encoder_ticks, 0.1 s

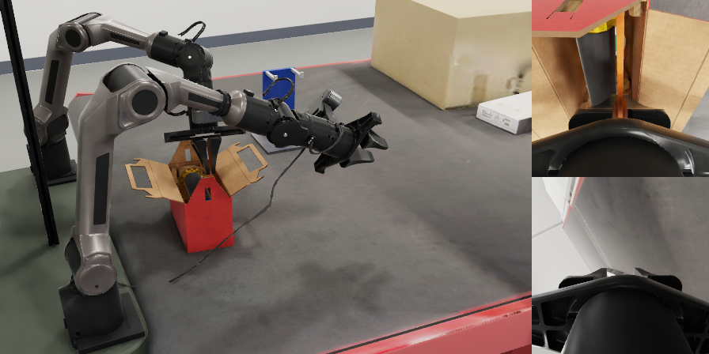R joints 4 105 -71 17 -2 -78, 534 -272 204, 89 -1 -45, -40 46 -80, 33. L joints -43 117 -97 -27 63 62, 273 -84 132, -7 -45 -89, 99 -11 -1, 5. Camera -63 -1136 692, 35 81 -47, 92 -40 0
2091,3244,1240,2239,2021,1159,33,1554,3379,939,1743,2766,2751,5

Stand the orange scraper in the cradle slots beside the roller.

2091,3244,1240,2239,2021,1159,31,1553,3392,960,1747,2732,2767,0
